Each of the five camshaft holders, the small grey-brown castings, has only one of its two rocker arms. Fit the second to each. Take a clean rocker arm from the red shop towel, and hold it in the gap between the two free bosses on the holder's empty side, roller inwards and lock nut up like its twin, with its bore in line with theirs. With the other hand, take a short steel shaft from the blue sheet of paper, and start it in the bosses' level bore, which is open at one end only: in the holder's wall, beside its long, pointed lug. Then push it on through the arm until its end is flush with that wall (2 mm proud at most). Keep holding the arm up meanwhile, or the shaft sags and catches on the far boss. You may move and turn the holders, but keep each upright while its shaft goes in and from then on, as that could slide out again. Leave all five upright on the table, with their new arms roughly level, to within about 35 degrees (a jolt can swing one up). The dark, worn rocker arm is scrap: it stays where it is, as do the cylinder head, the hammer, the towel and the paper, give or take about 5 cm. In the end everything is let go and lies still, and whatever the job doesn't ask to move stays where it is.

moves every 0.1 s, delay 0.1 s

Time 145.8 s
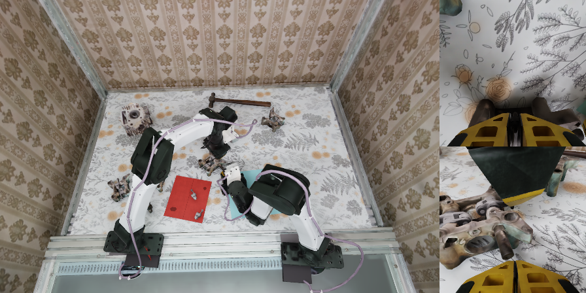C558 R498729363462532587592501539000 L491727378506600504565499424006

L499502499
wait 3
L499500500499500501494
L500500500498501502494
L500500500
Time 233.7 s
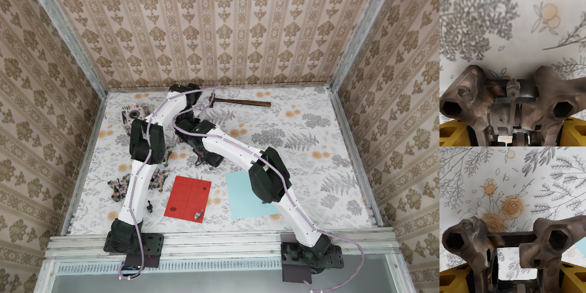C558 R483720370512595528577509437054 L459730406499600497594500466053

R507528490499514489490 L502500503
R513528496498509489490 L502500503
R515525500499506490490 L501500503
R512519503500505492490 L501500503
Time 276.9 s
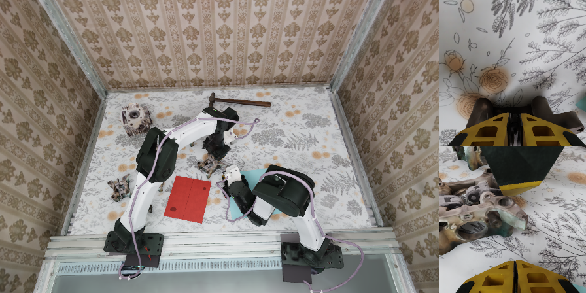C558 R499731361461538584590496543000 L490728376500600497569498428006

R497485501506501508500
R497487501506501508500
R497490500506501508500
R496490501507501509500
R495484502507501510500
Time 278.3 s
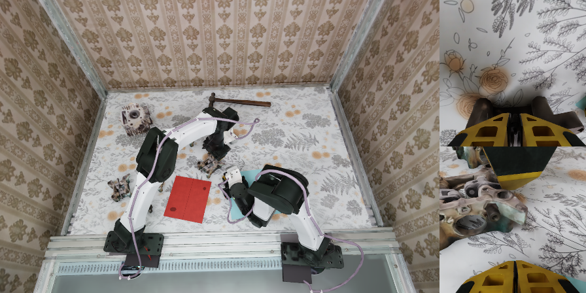C558 R500732361460536585590498543000 L490728376500600497569498428006

R496487502504500505500
R497490501503501504500
R498493501502501503500
R500497501
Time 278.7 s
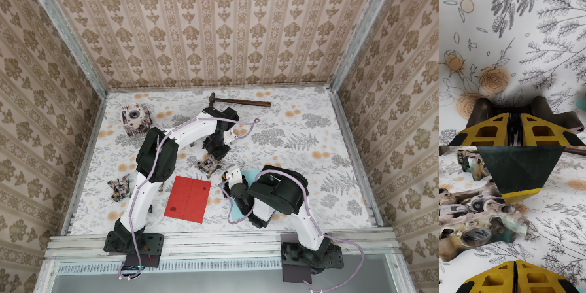C558 R498729361458531585590500544000 L490728376500600497569498428006

R501499501
R502500501
hold
hold
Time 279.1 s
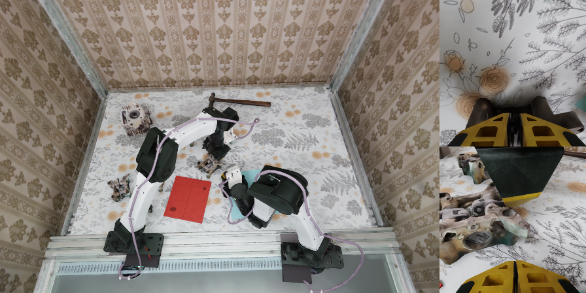C558 R498729361459530586590500543000 L490728376500600496569498428006

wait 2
R498500502
R496500503
R494499505
R492499506
R491499507
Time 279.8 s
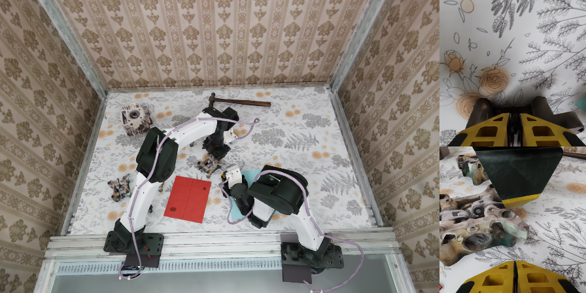C558 R498728362459529586590501543000 L490728376500600496569498428006

R492501507
R493503507498500498500
R493504507498500497500
R494505507497500497500
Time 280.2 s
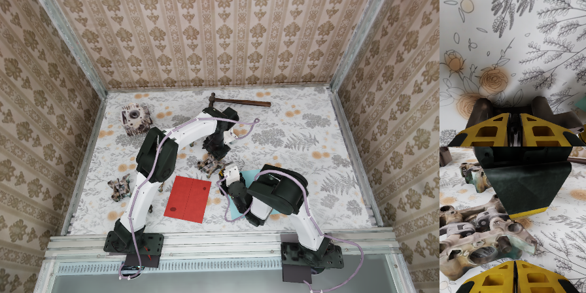C558 R495727363458528587590502543000 L490728376500600496569498428006

R494505507497500497500
R496506506498500497500
R497505505498499498500
R498505504498499498500
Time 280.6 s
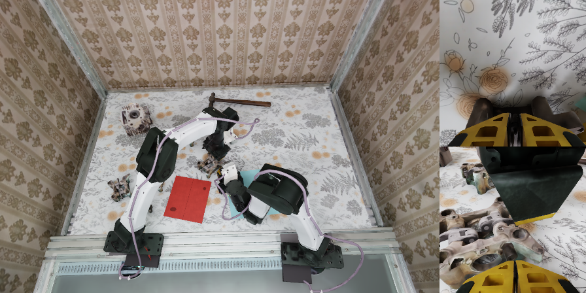C558 R494727364459529586590501543000 L490728376500600496569498428006

R498506503498499498500
R497506502498499498500
R497506502498499498500
R498506502498499498500
R499506500498499498500
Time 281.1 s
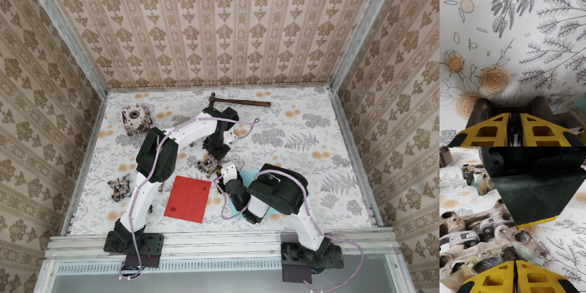C558 R493727365459529586590501543000 L490728376500600496569498428006

R501506500
R501504500
R501502501
hold
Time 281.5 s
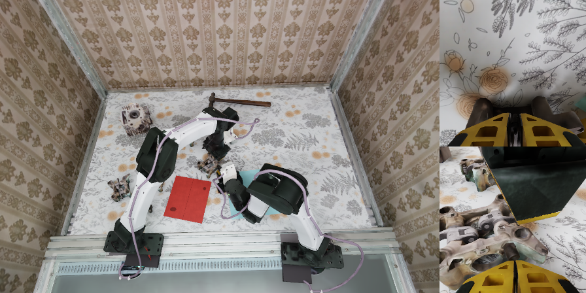C558 R493728365459531586590500543000 L490728376500600496569498428006

hold
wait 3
R498499502
R496499504
R495500506
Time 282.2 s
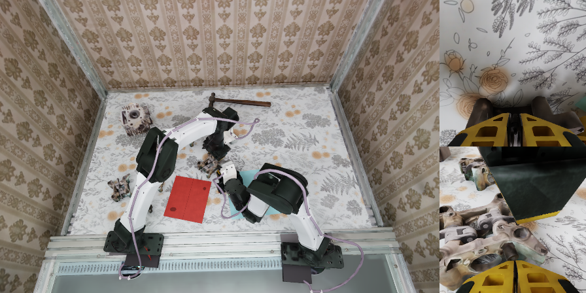C558 R493728365459530586590501543000 L490728376500600496569498428006

R495500506
R495501505
R495501505
R497501503
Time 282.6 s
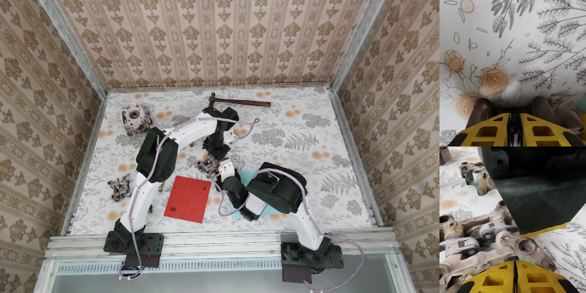C558 R491728367459530586590501543000 L490728376500600497569498428006

R499502502
hold
hold
hold
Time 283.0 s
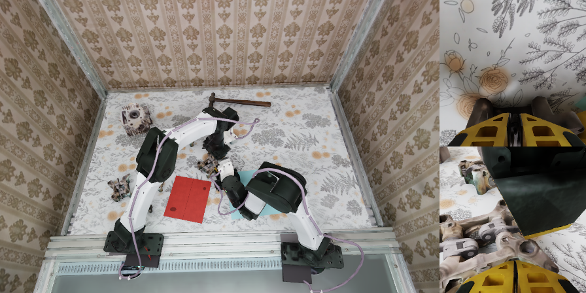C558 R491728367459531586590501543000 L490728376500600497569498428006

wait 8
R502498496 L500500500501500500514
R504498491 L500500500501500500507
R512490479498500499500 L499498499500500501505
R520482468496500498500 L499496497
R526467465492500496500 L498490496
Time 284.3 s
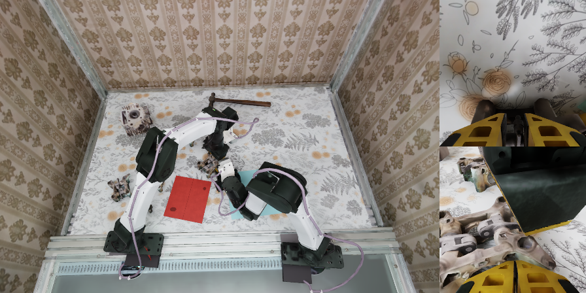C558 R494729365460534585590499543000 L490728377500600497569498428013

R521454467489500497500 L498484496
R520459473488501496500 L499473498
R522479472486501493500 L500463500501500501500
R519503474485500490500 L483457495506494498500
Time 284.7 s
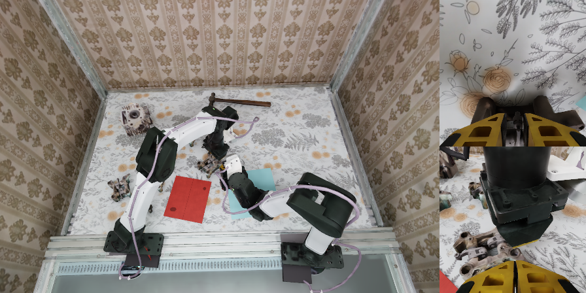C558 R499709359459537584590503542000 L491725378501600498569498428013

R514510478487500490500 L462459486510488497500
R508507484492500494500 L437461475514481496500
R504501488496500498500 L429454482522476492500
R502497490 L424458487526474490500
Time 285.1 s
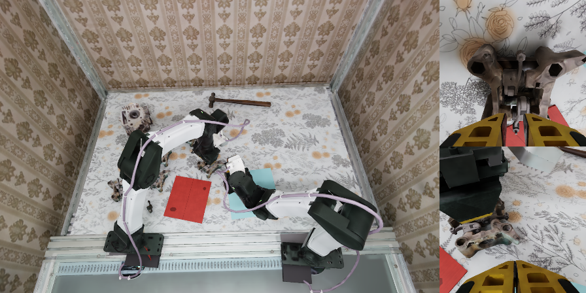C558 R502713356463550579590498543000 L475719365502600500578498437013

R500493492 L423465489527473492500
R499491493501500503500 L423472488526474493500
R499490493501500503500 L423474487526474494500
R500492495501500503500 L423474485526475495500
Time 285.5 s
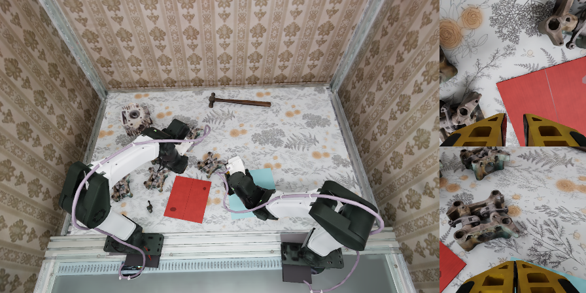C558 R502712354462550578590499544000 L449712355508598520592501460013

R502497497 L422474483525476495500
R504502498 L426476484523478496500
R504505498 L429479483521480497500
R504505499 L444483484517486498500
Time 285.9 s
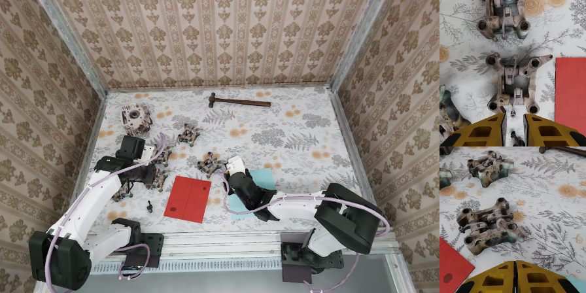C558 R501711354461549578590501544000 L423706348503590544600501491013

R504504499 L455486484514491499500
R503502500 L471490487509496500500
L481493490506498500500
L494495494504502501500
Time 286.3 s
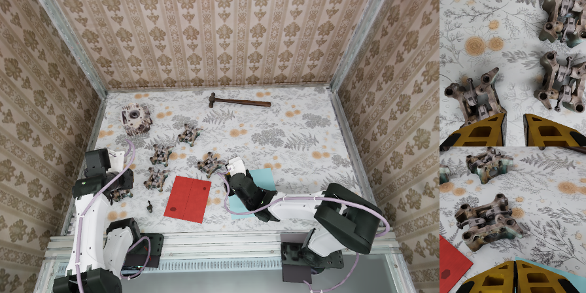C558 R502712353462549578590501544000 L409704344497585553600499507013

L499495496503504501500
L501495497503504502500
L500495498503502502500
L500495498503502502500
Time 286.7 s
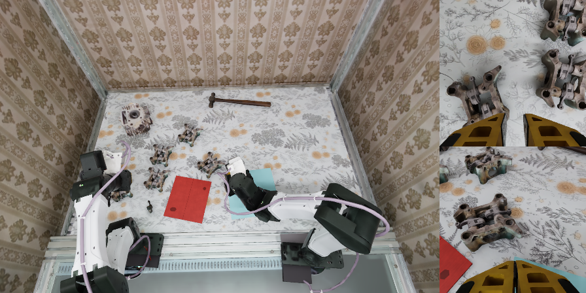C558 R502712354462549578590501543000 L409704343499585553600498505013

L500495498503501502500
L500495498502501502500
L499498499
hold
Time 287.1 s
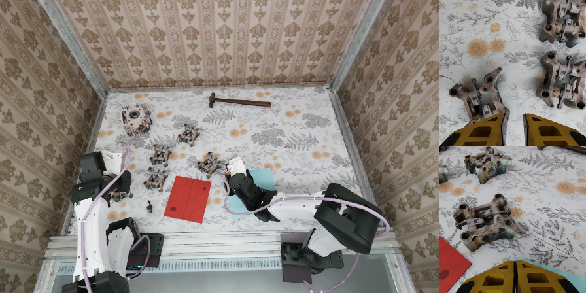C558 R502712354462549578590501543000 L409703343499583555600499503013

hold
hold
R500500500500500500540 L499499500501499500540
R500500500500500500540 L499499500501499500540
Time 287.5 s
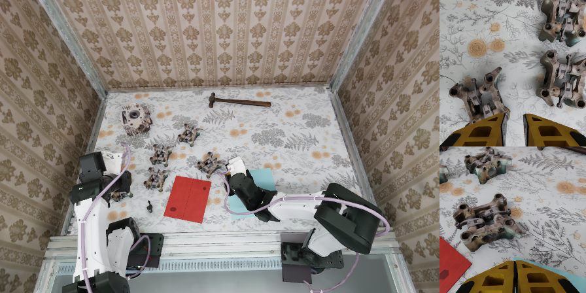C558 R502712354462549578590501543014 L409703343499583555600499503031

R500500500500500500540 L499500500500499500540
R500500500500500500540 L500500500500500500540
R500500500500500500540 L500500500500500500531
R500500500500500500529 L500500500500500500512
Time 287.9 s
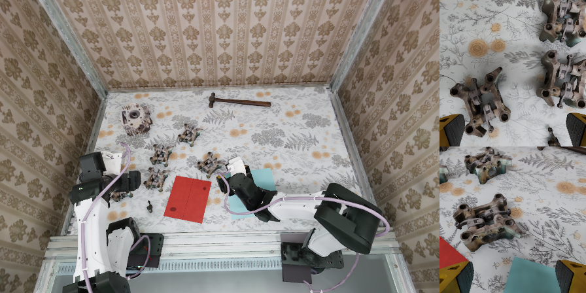C558 R502712354462549578590501543085 L409703343499583556600499503092

R500500500500500500512
R500499500500500500505
hold
hold
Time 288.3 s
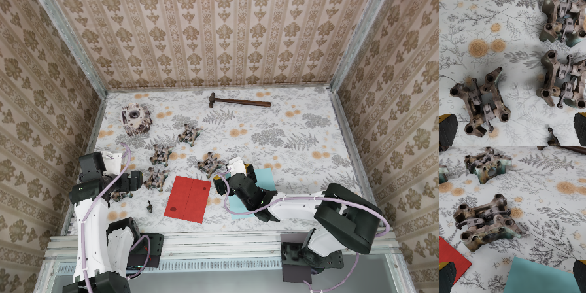C558 R502712354462549578590501543092 L409703343499583556600499503092

hold
hold
hold
hold
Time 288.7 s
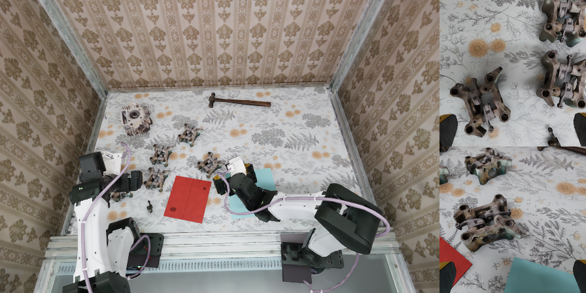C558 R502712354462549578590501543092 L409703343499583556600499503092

hold
hold
hold
hold
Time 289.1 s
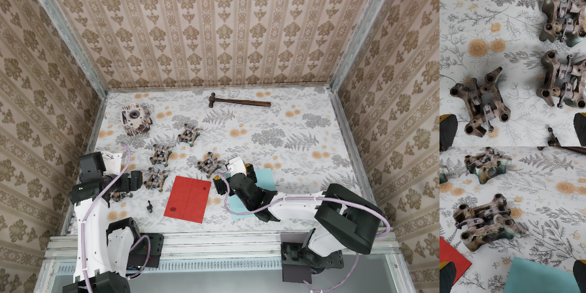C558 R502712354462549578590500543092 L409703343499583556600499503092

hold
hold
hold
hold
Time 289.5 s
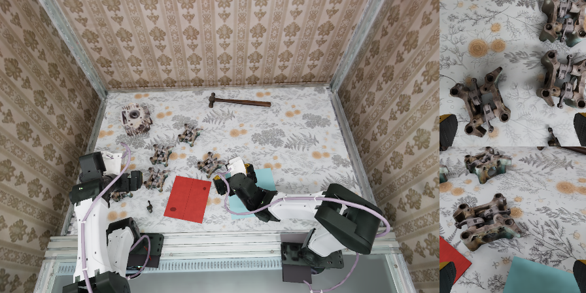C558 R502712354462549578590500543092 L409703343499583556600499503092

done
